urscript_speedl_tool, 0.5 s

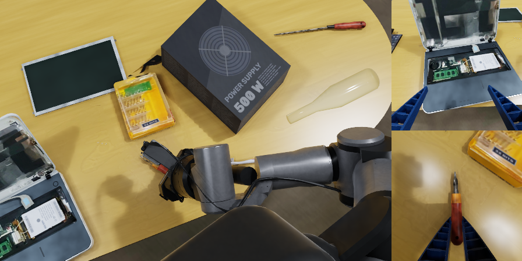R -58 1114 214, -36 91 22, 52 0 86, 15. L -388 1019 -23, -27 59 76, 94 1 33, 101. Camera 1128, 0 96 28, 100 0 0

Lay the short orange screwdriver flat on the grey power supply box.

speedl(in_tool([0.005, -0.002, -0.014, 0.02, 0.00, -0.01]), a=5) # right
rq_move(255) # right
speedl(in_tool([0.000, 0.000, 0.000, 0.00, 0.00, 0.00]), a=5) # left
rq_move(0) # left
